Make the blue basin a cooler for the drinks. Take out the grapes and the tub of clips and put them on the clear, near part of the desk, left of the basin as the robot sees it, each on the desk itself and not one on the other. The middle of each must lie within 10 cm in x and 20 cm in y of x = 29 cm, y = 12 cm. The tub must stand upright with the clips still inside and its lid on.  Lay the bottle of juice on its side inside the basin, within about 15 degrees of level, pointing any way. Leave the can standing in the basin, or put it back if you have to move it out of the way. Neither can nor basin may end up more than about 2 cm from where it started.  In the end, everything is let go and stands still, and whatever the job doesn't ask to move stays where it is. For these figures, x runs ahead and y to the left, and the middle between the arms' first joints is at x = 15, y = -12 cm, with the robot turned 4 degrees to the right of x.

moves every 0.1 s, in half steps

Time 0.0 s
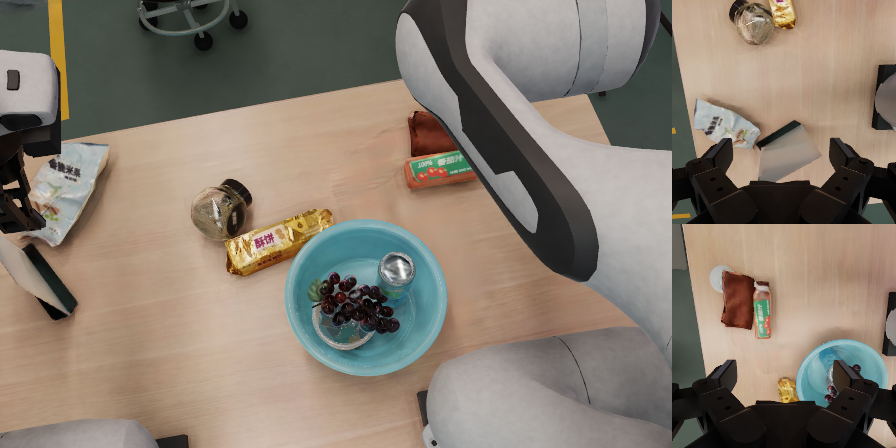C569 R541670350502600502515502401085e559588232 L417674326501600497516497401085e435588212

R493520486496490509500
R485542474490480516500
R472580449481466531500
R462602437477454540500
R456616429473450547500
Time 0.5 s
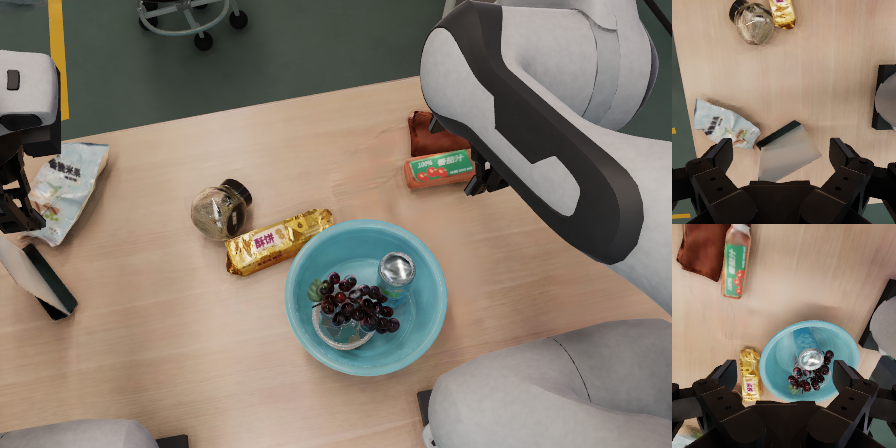C569 R534688338479596483544494411085e565587237 L417674326501600497516497401085e435588212

R459616434475448548500
R463596443479456540500
R469582454481464533500
R478552471489474524500
R485536483492484517500
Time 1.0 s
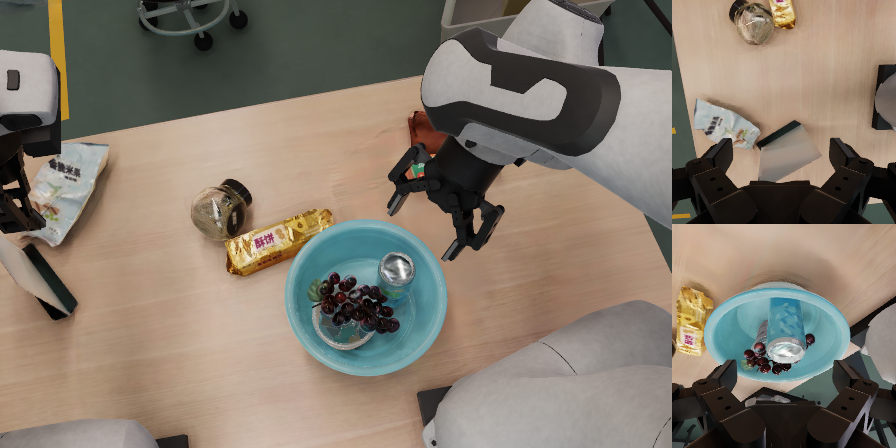C569 R526709324462582457573499432085e567581259 L417674326501600497516497401085e435588212

R495514497498494508500
R498504500
hold
hold
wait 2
R492520490500500500493
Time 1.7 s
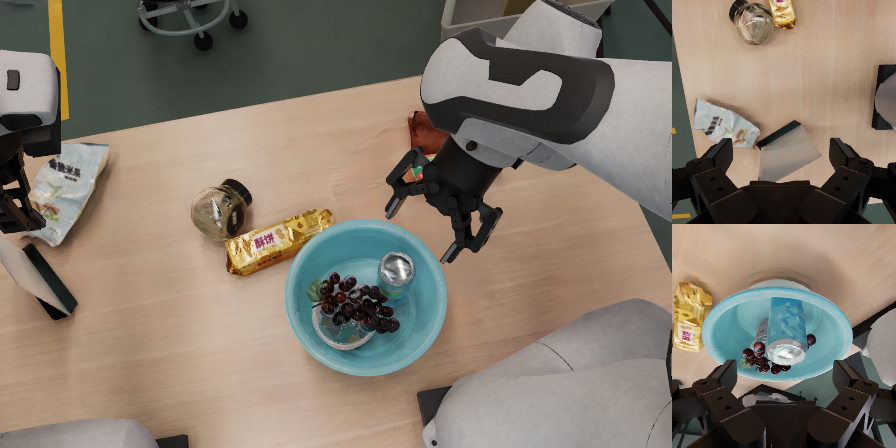C569 R526711324460581456574500433084e566581262 L417674326501600497516497401085e435588212

R486540481500500500493
R483556476500500500490
R482554480500500500494
R483542484
R483536484
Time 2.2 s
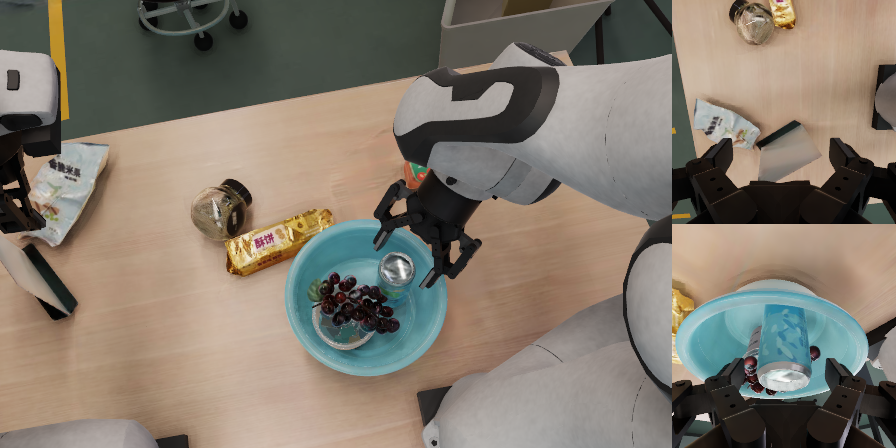C569 R522723318461581456575500433072e562580271 L417674326501600497516497401085e435588212

R485530484
R485528486
R491518492500500498460
R496506499500500498460
R500500502500500500460
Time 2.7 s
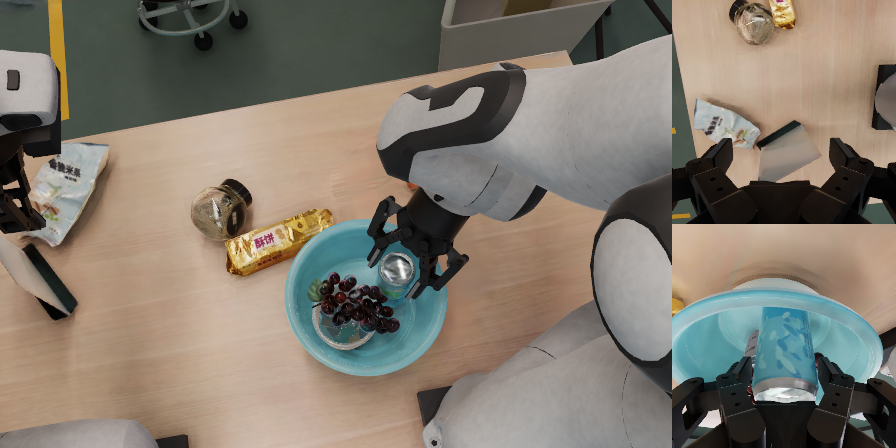C569 R519727316461581456575499433055e559580275 L417674326501600497516497401085e435588212

R500498500500500500460
R500500500500500500460
R500500500500500500460
R500500500500500500460
R500500500500500500460
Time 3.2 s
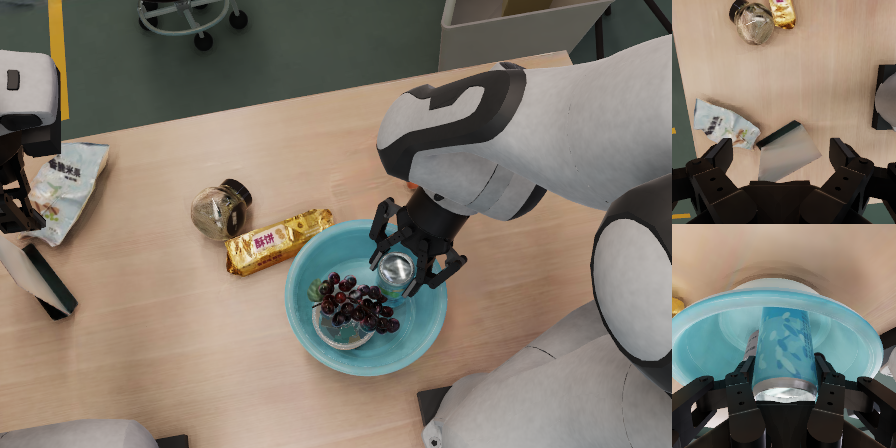C569 R519727316461581456575499433049e559580275 L417674326501600497516497401085e435588212

R500474500
R500448500
R500400498
R503376497
R514382501 L524510495500504498500
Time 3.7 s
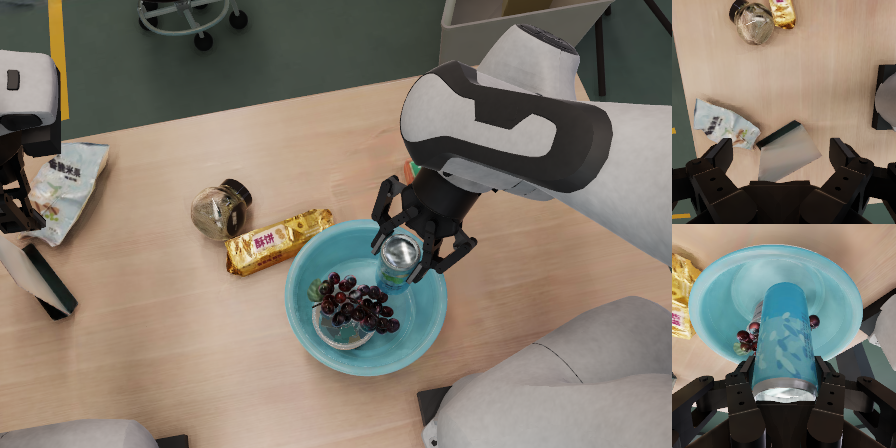C569 R519710316460581456574500433049e570582254 L417674326501600497516497401085e435588212

R525404507 L547520490501506494500
R561448519498502500490 L590540482502510490500
R590474528 L611550477503514488500
R621496536500504500490 L629558472503516486500
R628502542498504500490 L628556474505516487500
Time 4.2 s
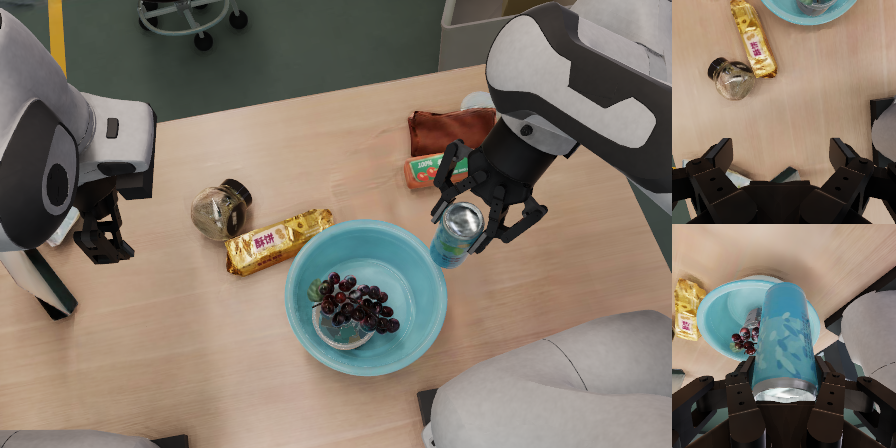C569 R540697323459581458572500431049e571585246 L444686321510599498502497400085e430589208

R629502546498504500490 L626554474505516487500
R630502544498504500490 L628556474503516486500
R628500544 L630558475501514486500
R626502541500504500490 L630560477501512488500
R607500537 L630558477500510490500
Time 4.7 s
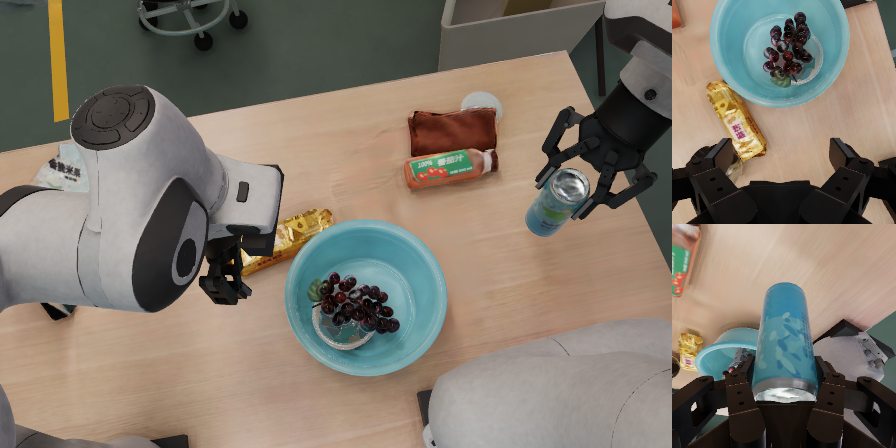C569 R574698334458581460569500428049e568581264 L478701313521598497488500401085e425585217

R588500529 L630556477498510491500
R553498520498502502490 L615548480498510491500
R537498516 L599542485500508492500
R513498505 L566528490501504494500
R504496501 L545520491499502496500
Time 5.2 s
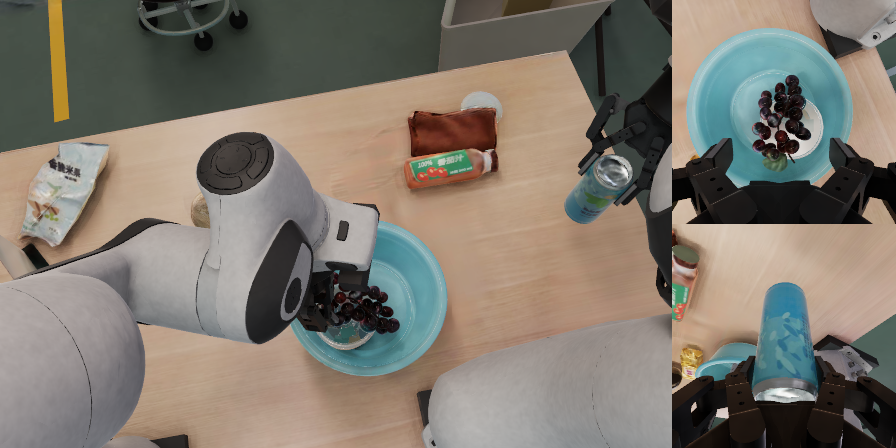C569 R585699338457581460568500427049e566581275 L502712308527596495481500402085e432580237

L521508498
L508502502
hold
hold
hold
hold
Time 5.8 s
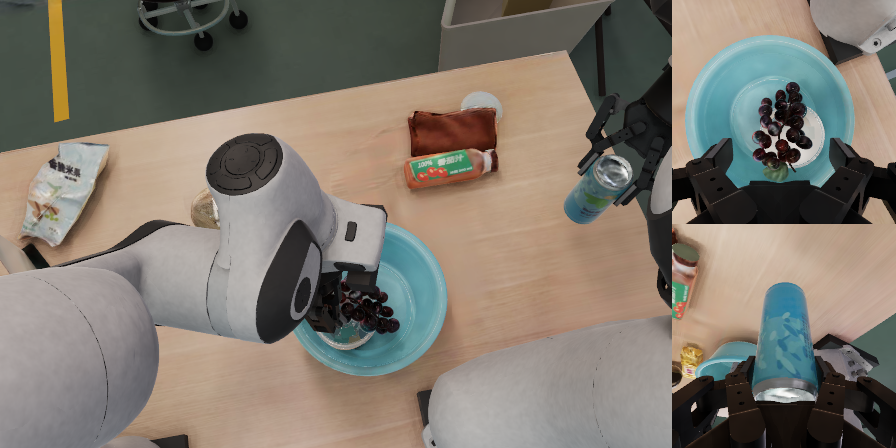C569 R585698338457581460568500427049e566581275 L504712308528596494481500402085e434580241

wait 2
L506522499
L512544501
L516556499
L518550502
L516540499
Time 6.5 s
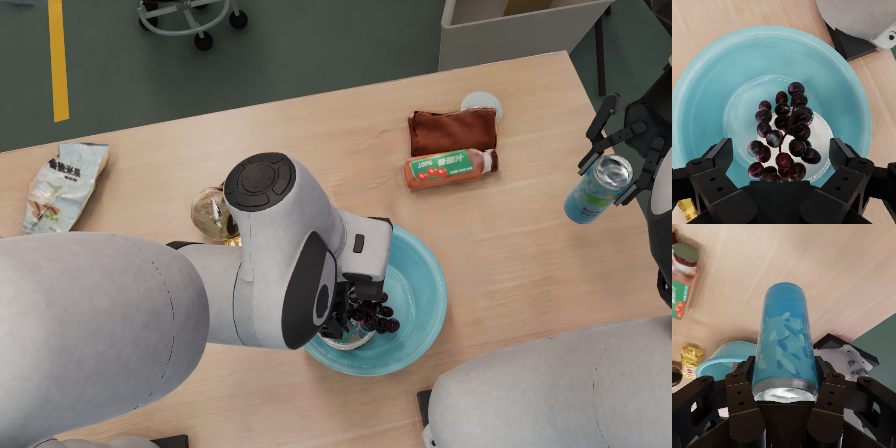C569 R585698338457581460568500427049e566581275 L506722308527596494481499402085e440580250

L515540497
L513536497
L513532499
L508518500502500500460
L506508501502500500460
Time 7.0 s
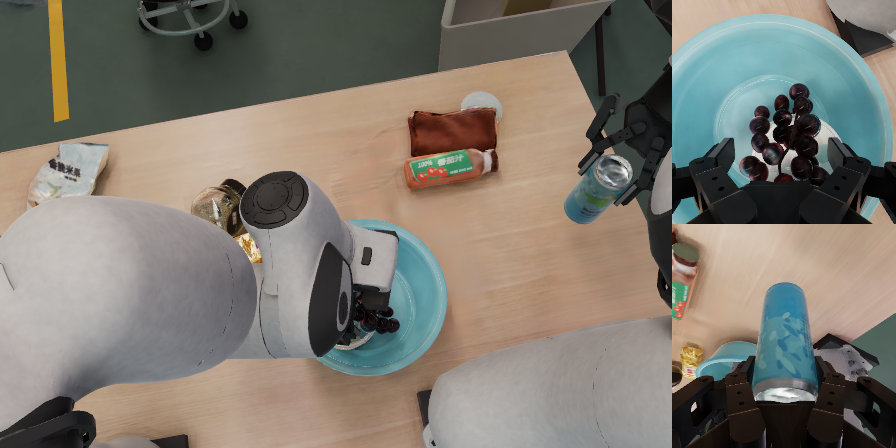C569 R585698338457581460568500427049e566581275 L509731308527596494481500402082e447582260

L504498499500500500460
L500498498498500500460
L500498498500500500460
L500498500500500500460
L500500500500500500460
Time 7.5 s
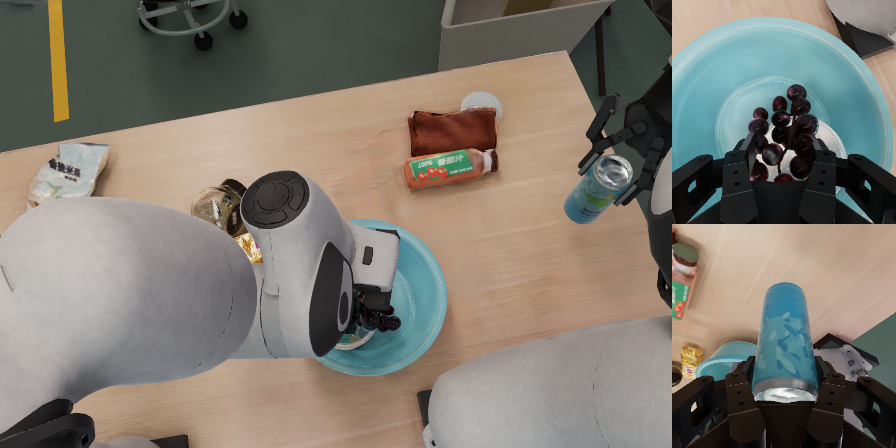C569 R585698338457581460568500427049e566581275 L509730308528596495481500402043e447582259

L500502498500500500460
L500502498500500500460
L500474498500502500460
L500448498
L489414496
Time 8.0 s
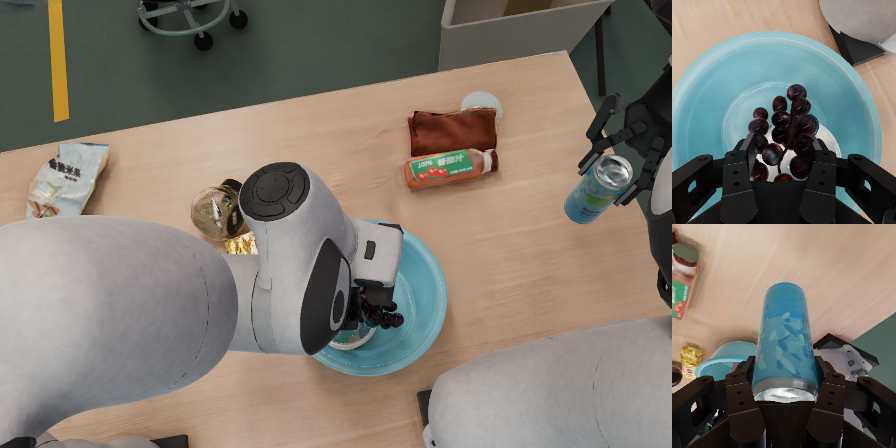C569 R585698338457581460568500427049e566581275 L510725308528596495480500402043e444581255

L477404493
L453430488496520501490
L438460485492538498490
L400496481485554493490
L376508475486566491490
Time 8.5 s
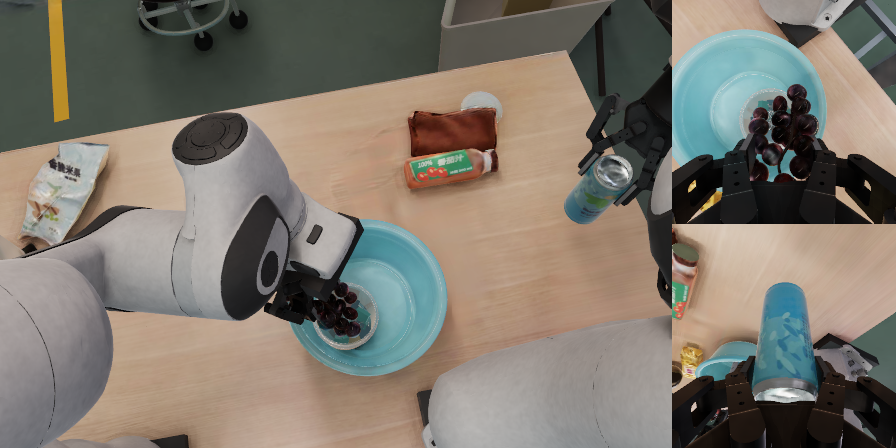C569 R585698338457581460568500427049e566581275 L492711304527594479449496414043e428580237

L364512469486568491490
L367510473488568491490
L369510472485568493490
L365510473485568493490
L366512475487568493490
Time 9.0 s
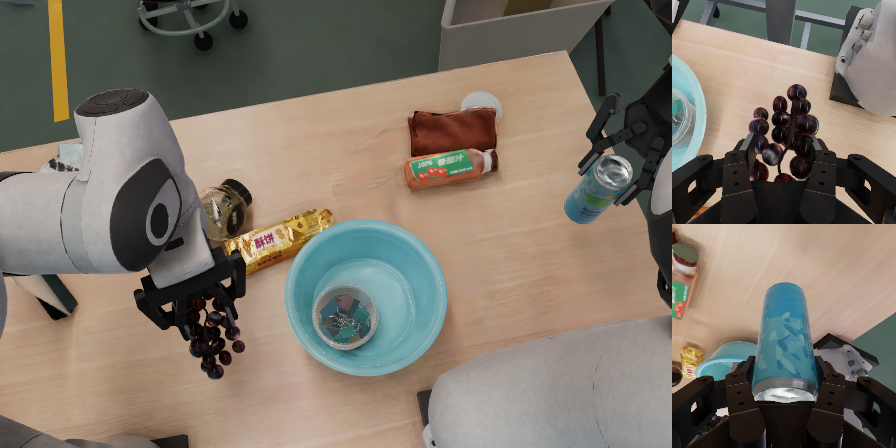C569 R585698338457581460568500427049e566581275 L457715295513588454407495464043e424580237

L366512475488568491490
L378516476487564493490
L390518478489558496490
L420534483493538496490
L440548485497522497490
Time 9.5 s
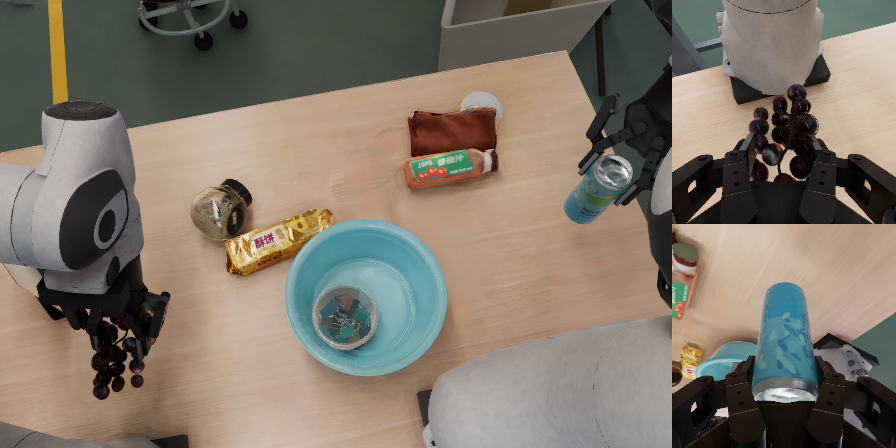C569 R585698338457581460568500427049e566581275 L430721290493583444401500513043e424580245

L457576489498510500490
L470594489
L483584494
L488562497
L495538503
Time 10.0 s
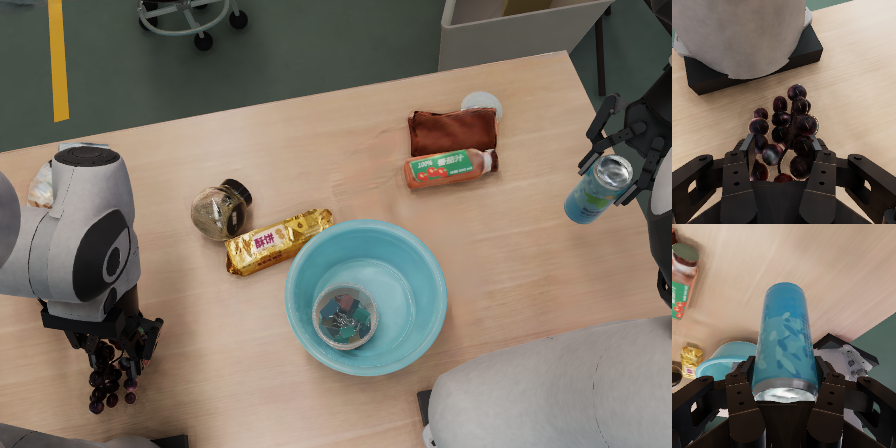C569 R585698338457581460568500427049e566581275 L424740287491582444401500516043e429582267

L498536502
L500524502
L502508502
L502496502500500500540
L500498500500500500540
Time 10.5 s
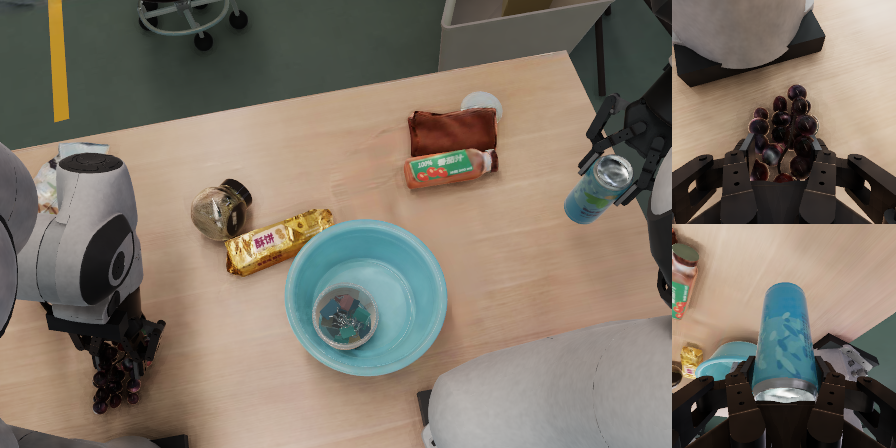C569 R585698338457581460568500427049e566581275 L424744288491582444401500516043e430584273

L500500498500500500540
L500500500500500500535
L500500500500500500527
L500500500500500500518
L500500500500500500510
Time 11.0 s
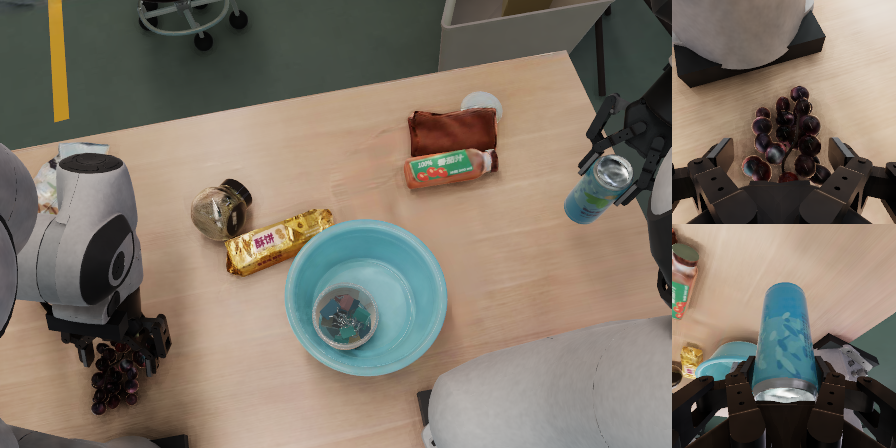C569 R585698338457581460568500427049e566581275 L424744287491582444401500516084e430583273

hold
hold
hold
L501474504
L502448511
L504404519
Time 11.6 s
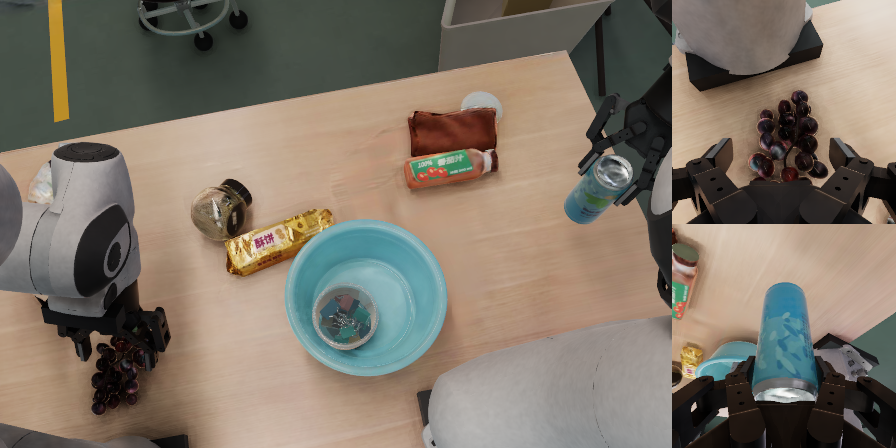C569 R585698338457581460568500427049e566581275 L424739288492583444401500516085e429582267

L503382523
L530394523500506502500
L553420522498514502500
L598462519495526503500
L620478522495532505500
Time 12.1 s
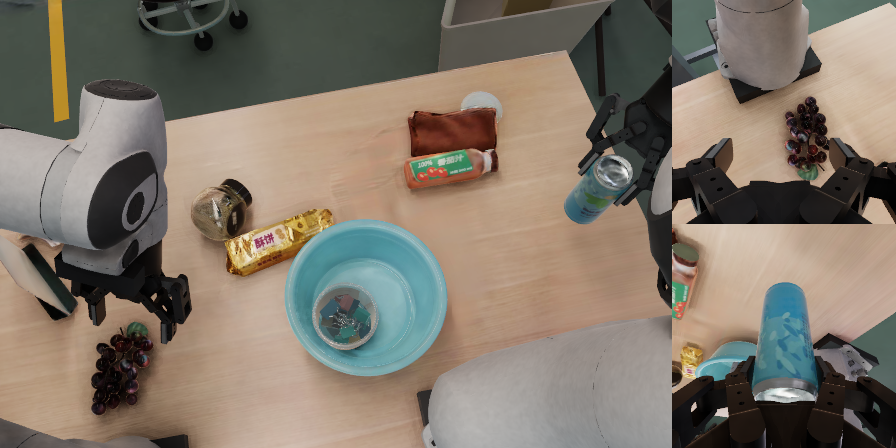C569 R585698338457581460568500427049e566581275 L439716295483582445405500530085e427580247

L634492523495536505500
L632494524493534505500
L629500528493532503500
L629504528493534505500
L631512530495528505500
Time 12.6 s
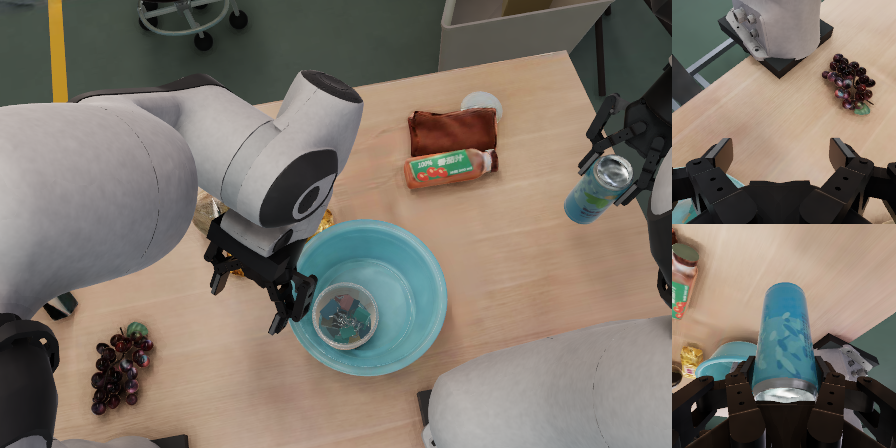C569 R585698338457581460568500427049e566581275 L474716301464579450419500559085e443583265

L628516534494522507500
L623522539495520505500
L621528536494522507500
L606528531497518505500
L590522528497516505500
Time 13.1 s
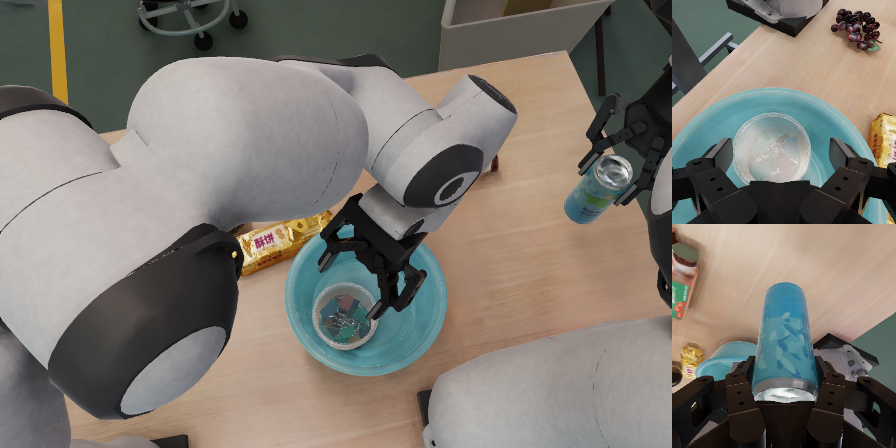C569 R585698338457581460568500427049e566581275 L505723309452575455432501573085e463595283

L557512522499510504500
L538506514499508504500
L515504507
L503500503
hold
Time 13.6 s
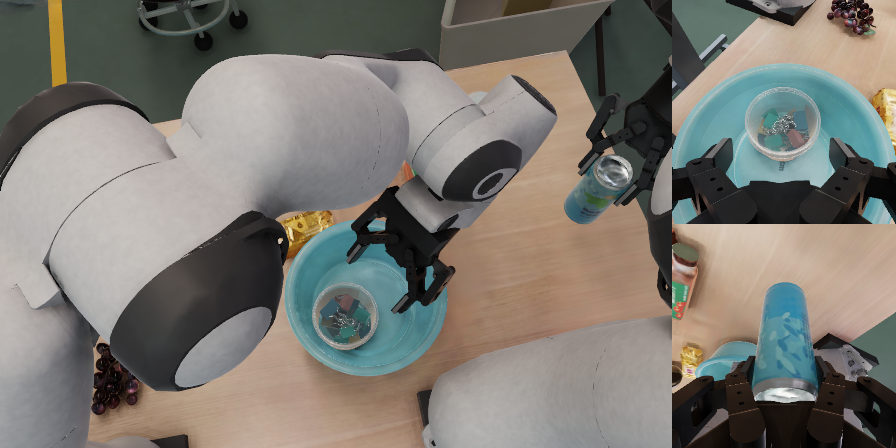C569 R585698338457581460568500427049e566581275 L512725312449574456436500577085e469602287

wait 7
L500526502500498500500
L500550502
L498570502500496500500
L496568499
L491548494
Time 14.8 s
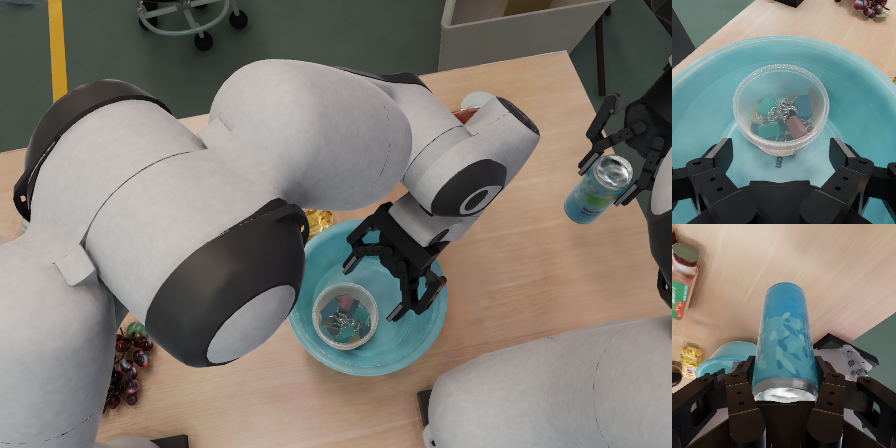C569 R585698338457581460568500427049e566581275 L511737311449574455434500575085e471606291

L486536489
L483526486
L484522488
L486516489
L488512491
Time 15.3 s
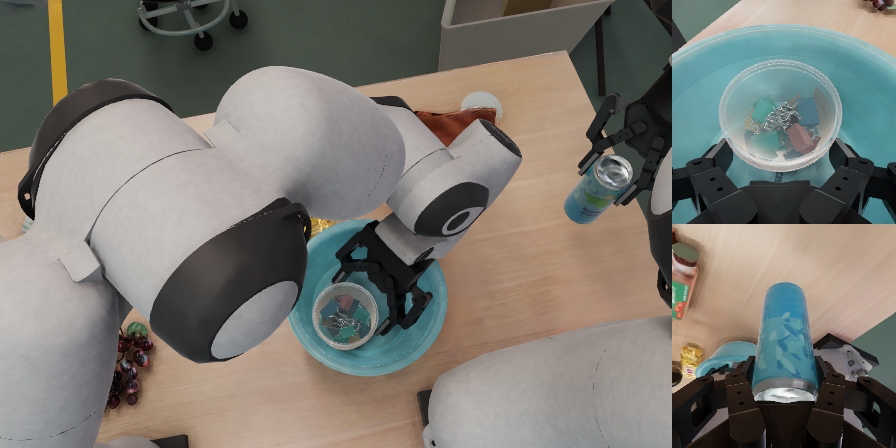C569 R585698338457581460568500427049e566581275 L507743307449574456434500575085e472607292

L490510492
L490510492
L493506494
hold
hold
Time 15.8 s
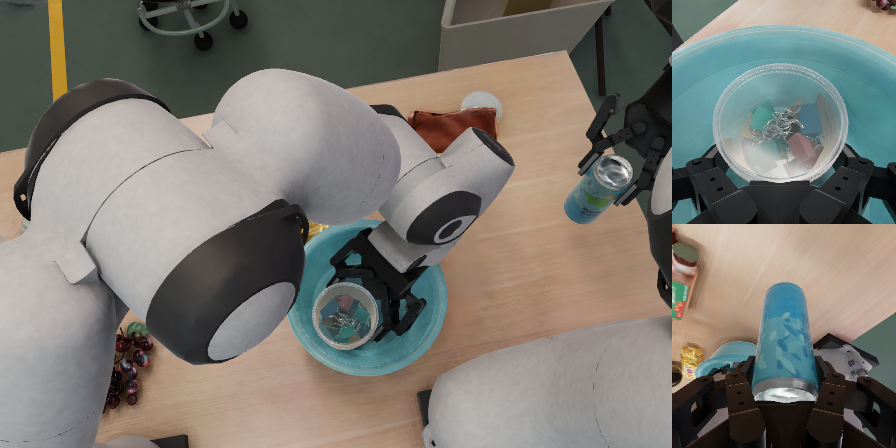C569 R585698338457581460568500427049e566581275 L505745306449574456434500575085e471606291

hold
hold
hold
L502502500500498500460
L502502500500498500460
L502502500500500500460
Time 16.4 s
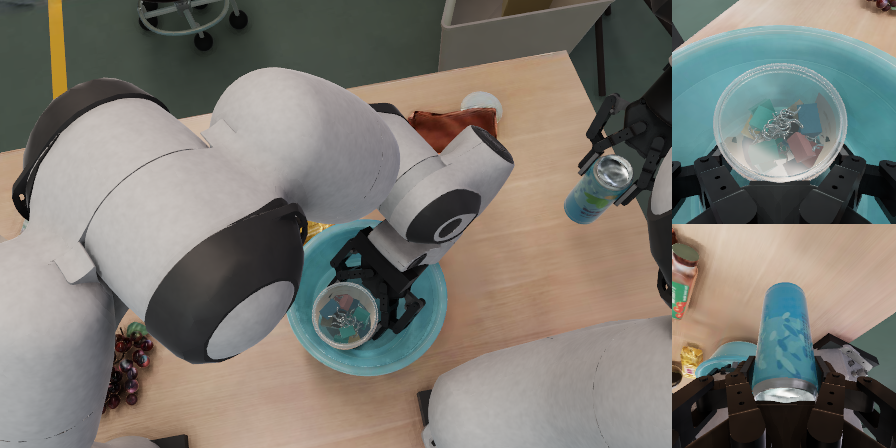C569 R585698338457581460568500427049e566581275 L505744306449574455434500575077e471606291

L500504500500500500460
L500504500500500500460
L500504500500500500460
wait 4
L502476500
L502448502
L503406503
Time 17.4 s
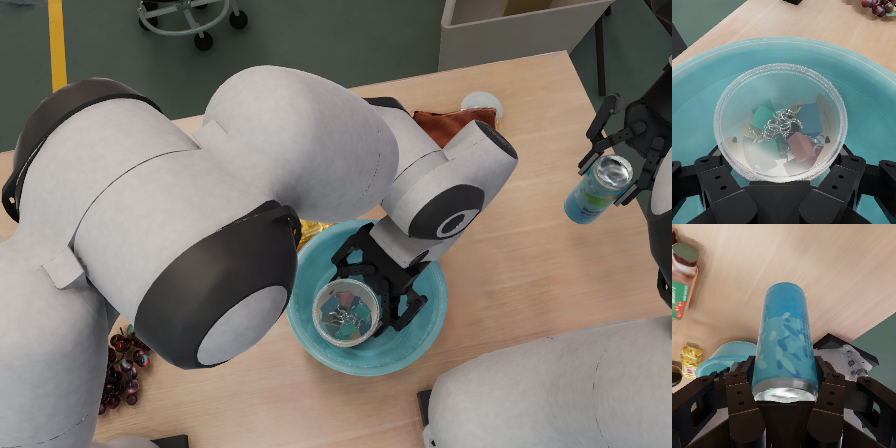C569 R585698338457581460568500427049e566581275 L506738307449574456434499575076e469603289

L504386501
L493390496
L479402491
L443434480
L417458468
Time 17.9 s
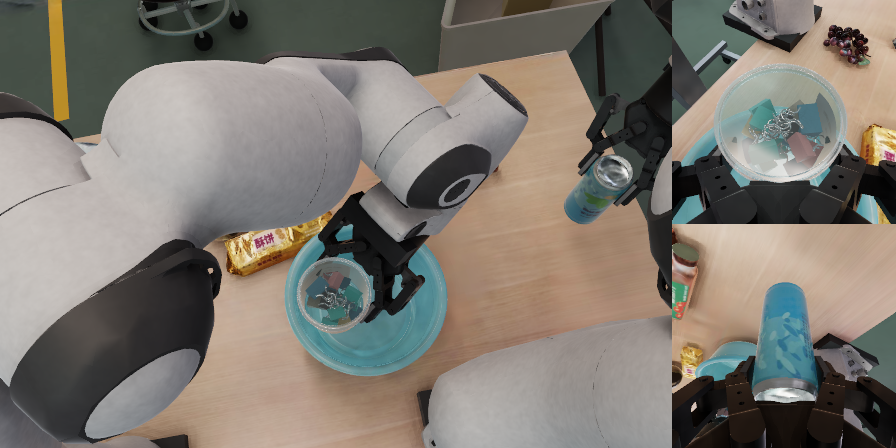C569 R585698338457581460568500427049e566581275 L501716306449574456434499575076e459592279

L393490456
L390502458
L390504460
L388502461
L395510463
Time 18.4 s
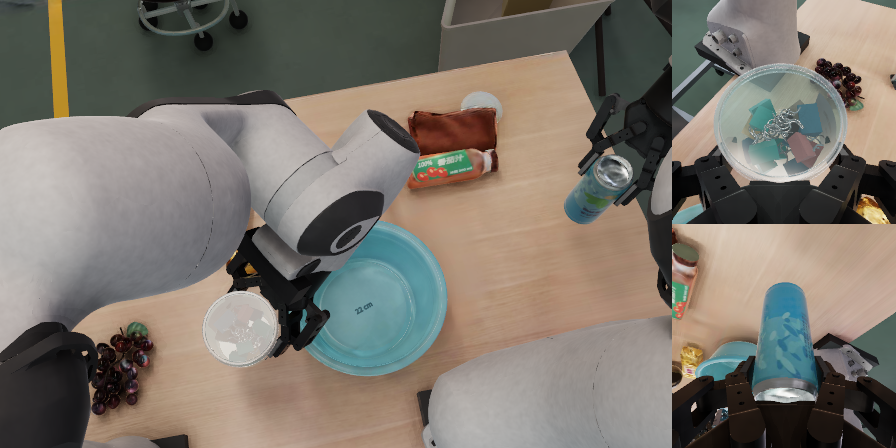C569 R585698338457581460568500427049e566581275 L470717294449574455434499575076e446583265

L401520464
L433552477
L460574487
L488590497
L498590500
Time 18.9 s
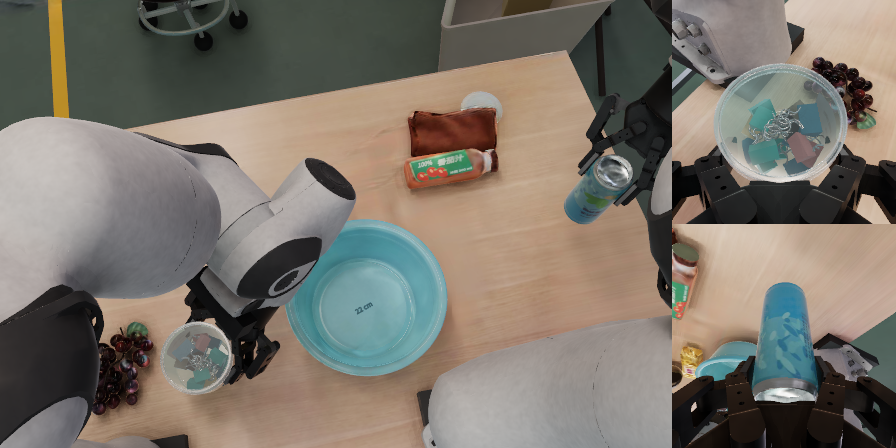C569 R585698338457581460568500427049e566581275 L456731289449574455434500575076e445584268

L501566504
L501546506
L499528506
L499526504
L500514502
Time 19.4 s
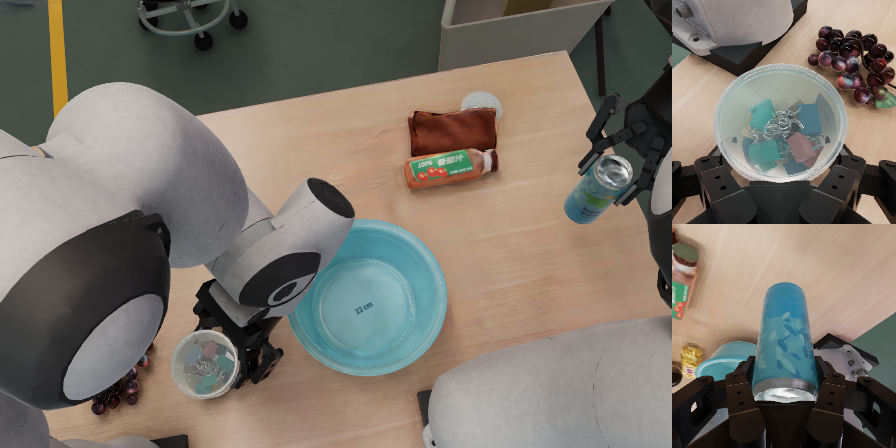C569 R585698338457581460568500427049e566581275 L457745290449574455434500575076e452590281

hold
L500500502500502498514
L500502502500502498509
L500502502500500500509
hold
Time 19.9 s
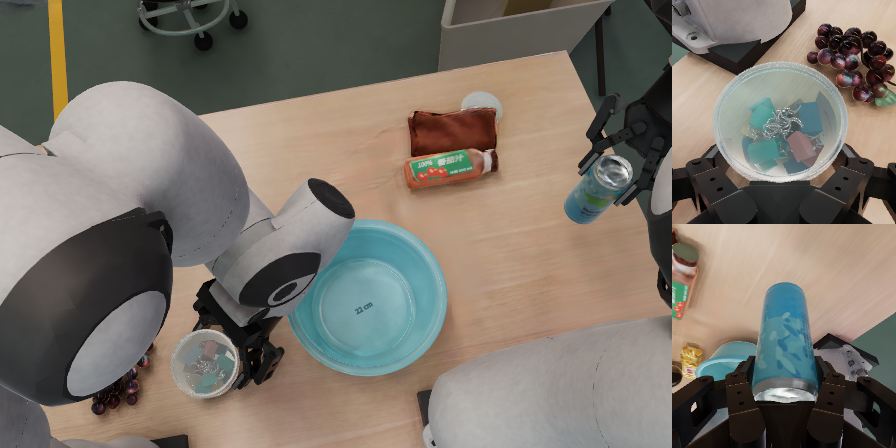C569 R585698338457581460568500427049e566581275 L457746290449574456434500575085e452590282

hold
hold
hold
hold
L514484511
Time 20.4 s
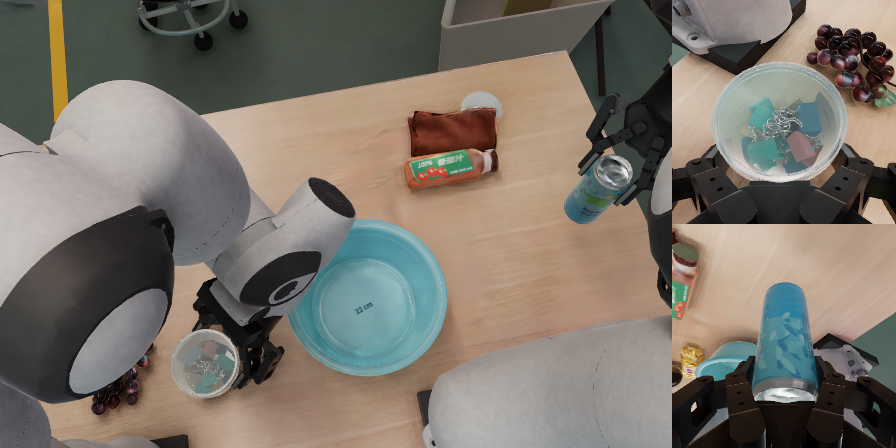C569 R585698338457581460568500427049e566581275 L457745290449574455434500575085e452590281

L526470522
L535450528
L532444523
L537418526
L544396534
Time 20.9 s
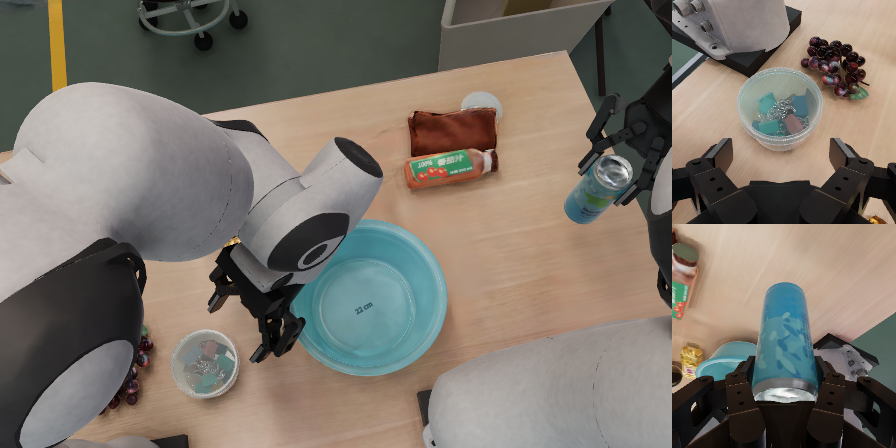C569 R585698338457581460568500427049e566581275 L466730298449574456434500575085e449587275

L556410543509472498500
L562446544519442498500
L565480551521428496500
L572484556523424497500
L583482559526422495500
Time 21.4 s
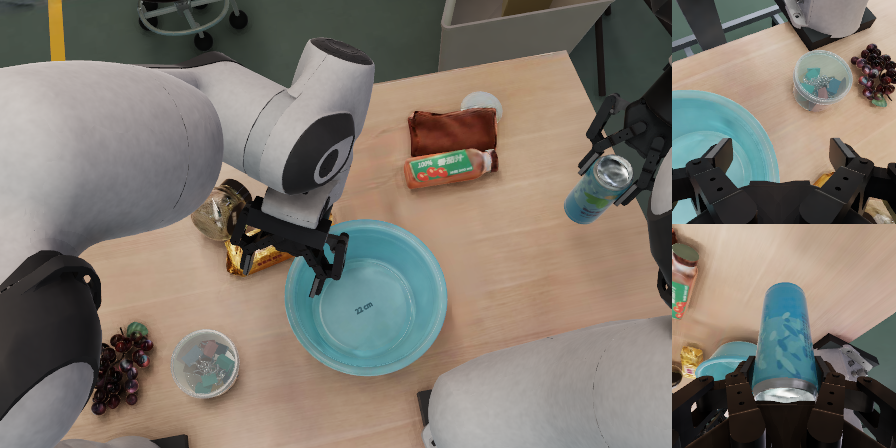C569 R585698338457581460568500427049e566581275 L484717313479584450403491524085e445584270

L580482556525424497500
L578486558525424497500
L580486558525422497500
L579492560528422496500
L578496558527424498500
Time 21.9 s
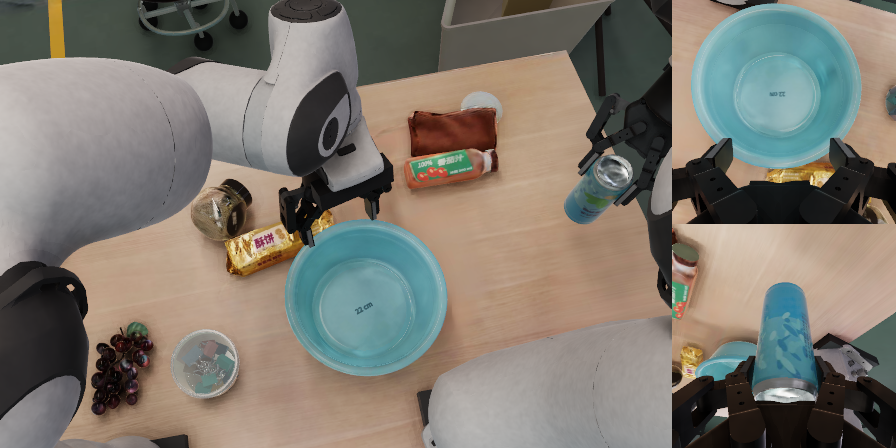C569 R585698338457581460568500427049e566581275 L502714328510594467410495457085e443583269

L583502559526424504500
L585508563525426509500
L553508540515458507500
L545510538512462509490
L527504535509464506490
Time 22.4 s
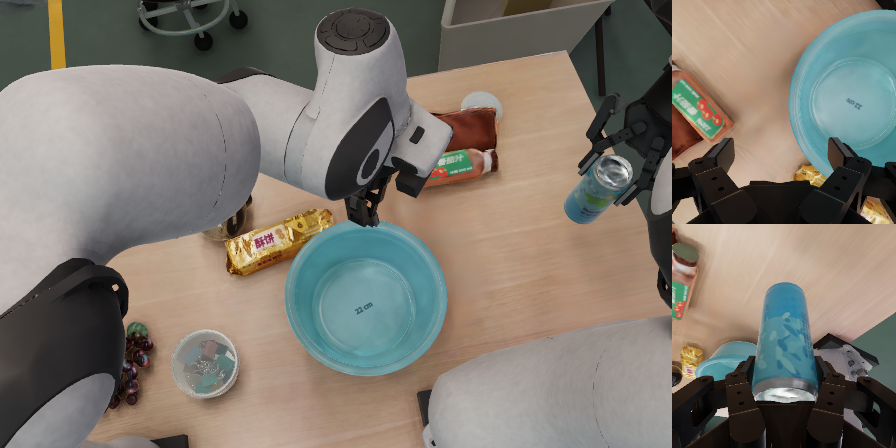C569 R585698338457581460568500427049e566581275 L520715342516599494450503413079e449586272

L552510546514460509493
L543512530509464506500
L548514545514460509495
L534510532511468506495
L548514543514462509495
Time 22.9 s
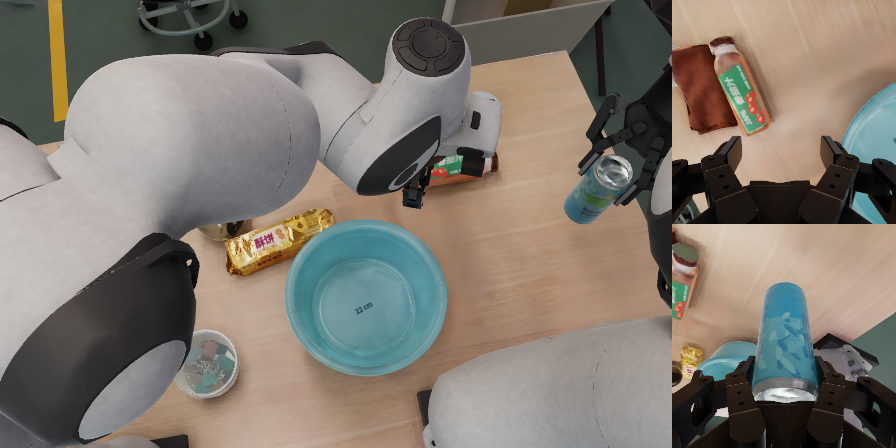C569 R585698338457581460568500427049e566581275 L532718352509599509483511402070e457591278

L534510530509468506500
L539510537512470509500
L541512536510460508500
L538510535512468509500
L528510520507480506500
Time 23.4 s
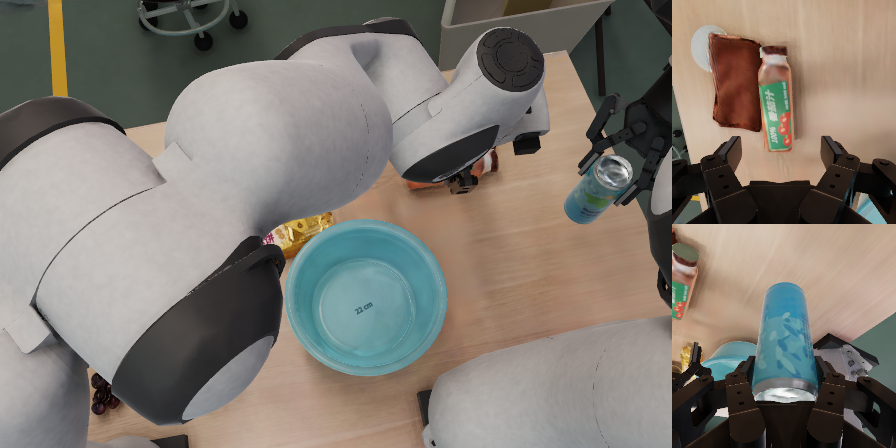C569 R585698338457581460568500427049e566581275 L541721360499598519510519402070e468598281

L506502510504490501500
L497498505
hold
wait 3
L507522504500500500495
L512544509500498500495
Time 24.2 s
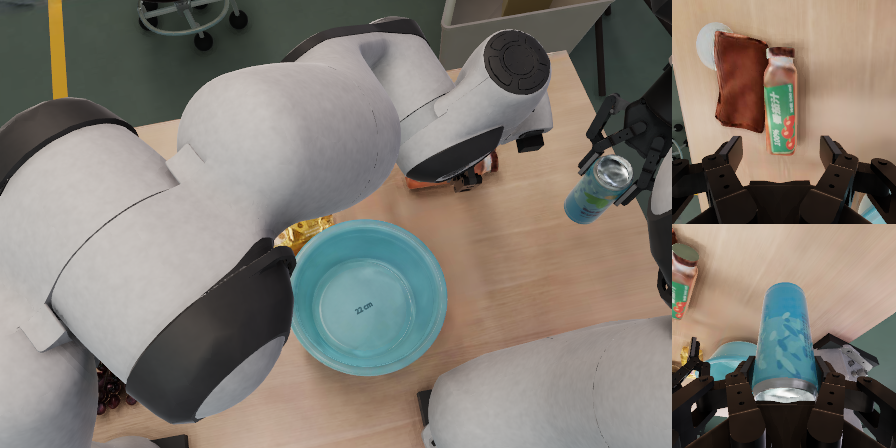C569 R585698338457581460568500427049e566581275 L542723361497598521514521403067e470600282

L515560514500498500495
L515556516
L509542514
L503538513
L499542512
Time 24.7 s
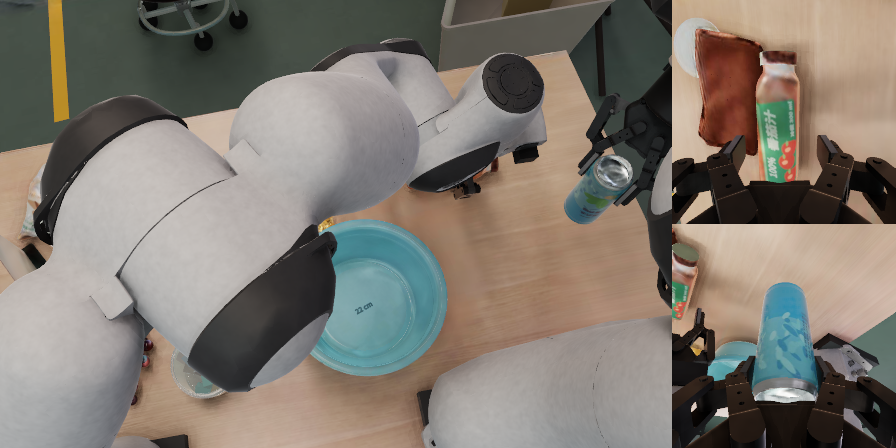C569 R585698338457581460568500427049e566581275 L544736364497598520515521403063e476607287

L499542512
L502538511
L502532509
L503518507500498500460
L501506504500498500460
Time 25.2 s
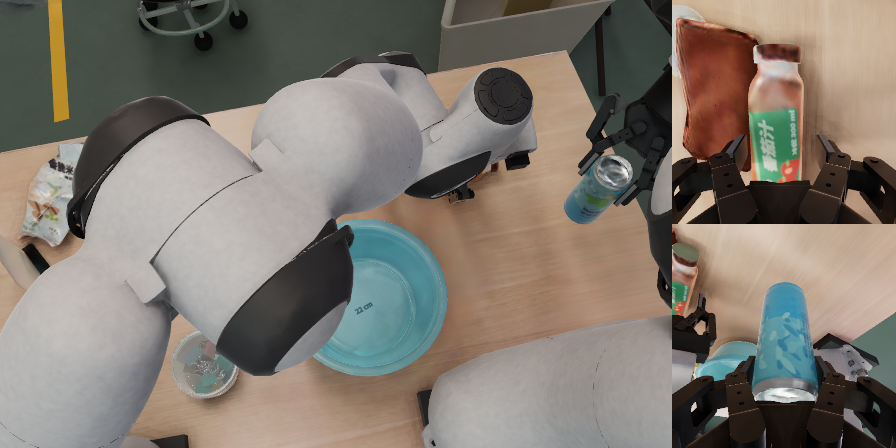C569 R585698338457581460568500427049e566581275 L544744366497598521516521403056e479612290

L502498502500500500460
L500500500500500500460
L500500500500500500460
L500502500500500500461
L500502500500500500461
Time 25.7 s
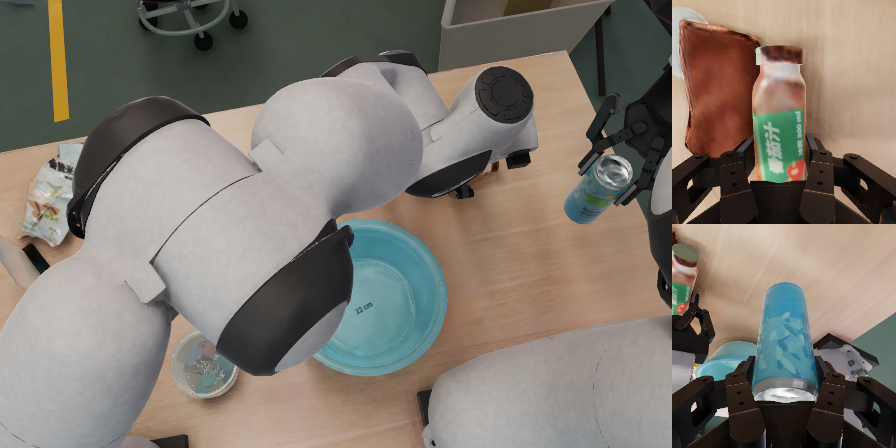C569 R585698338457581460568500427049e566581275 L544744366497598521516521403039e479612290

L500502500500500500461
L500474498
L501446494
L500396490
L501368486
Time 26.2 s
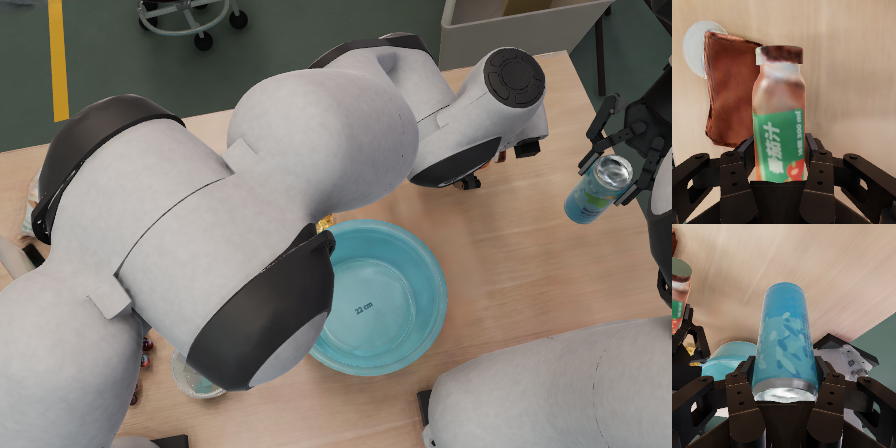C569 R585698338457581460568500427049e566581275 L545734365497598521516521404038e476607287

L491382474498504502490
L483410464498510502490
L461456436498534500490
L444474416498556498490
L422490395498564498490
